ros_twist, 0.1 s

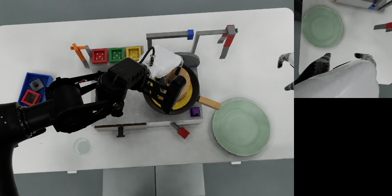R 393 -345 215, 6 19 -98, 98 16 9, 50, tips -1 116 195, 2 182 210, -15 120 159, -37 126 154, -58 132 150. L 414 -69 184, -13 -33 -93, 83 -55 8, 21, tips 6 107 200, 7 164 213, 18 115 159, 40 119 155, 62 123 151. Camera 150 -4 866, 30 1 -95, -5 -100 -3

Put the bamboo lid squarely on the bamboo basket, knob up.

right_twist: {linear: {x: 0.000, y: 0.000, z: 0.000}, angular: {x: 0.00, y: 0.00, z: 0.00}}
right_gripper: {position: 0.055}
right_thumb: {thumb_x: 0.000, thumb_y: 0.000, thumb_z: 0.000}
right_index: {index_x: 0.000, index_y: 0.000, index_z: 0.000}
right_middle: {middle_x: 0.000, middle_y: 0.000, middle_z: 0.000}
right_ring: {ring_x: 0.000, ring_y: 0.000, ring_z: 0.000}
right_little: {little_x: 0.000, little_y: 0.000, little_z: 0.000}
left_twist: {linear: {x: 0.001, y: 0.007, z: -0.034}, angular: {x: 0.00, y: 0.00, z: 0.00}}
left_gripper: {position: 0.000}
left_thumb: {thumb_x: 0.000, thumb_y: 0.000, thumb_z: 0.000}
left_index: {index_x: 0.000, index_y: 0.000, index_z: 0.000}
left_middle: {middle_x: 0.000, middle_y: 0.000, middle_z: 0.000}
left_ring: {ring_x: 0.000, ring_y: 0.000, ring_z: 0.000}
left_little: {little_x: 0.000, little_y: 0.000, little_z: 0.000}
